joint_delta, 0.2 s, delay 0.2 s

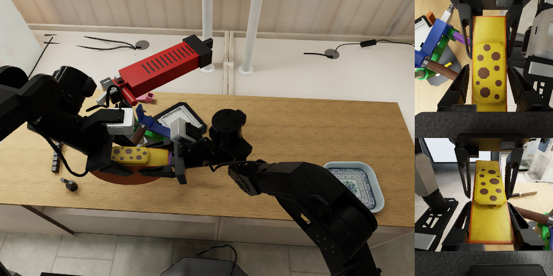R joints 43 138 -77 -53 58 -1, 297 144 256, -17 98 -5, 98 17 -6, 46. L joints -11 111 -92 63 -35 64, 293 174 265, 4 -54 -84, -98 -17 6, 57. Camera 40 -6 774, 53 4 -85, 7 -100 0

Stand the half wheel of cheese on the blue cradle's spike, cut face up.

R500500499502500499489 L562521324694489577501
